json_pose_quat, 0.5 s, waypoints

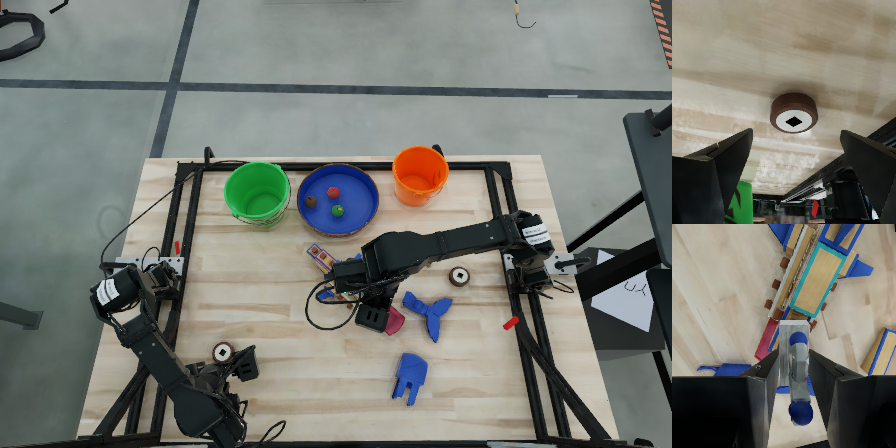R -61 -76 161, 2 3 -100, 94 -34 1, 22. L -184 293 57, 48 12 -87, -24 97 0, 71. Camera -297 9 1021, 43 1 -90, -1 -100 -2
{"right": {"position": [-0.061, -0.076, 0.161], "rotation": [0.006, -0.819, -0.573, -0.014], "gripper": 0.022}, "left": {"position": [-0.184, 0.293, 0.057], "rotation": [0.252, -0.118, 0.960, 0.033], "gripper": 0.071}}

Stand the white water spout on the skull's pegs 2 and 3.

{"right": {"position": [-0.060, -0.076, 0.158], "rotation": [-0.003, -0.667, -0.745, -0.034], "gripper": 0.007}, "left": {"gripper": 0.072}}
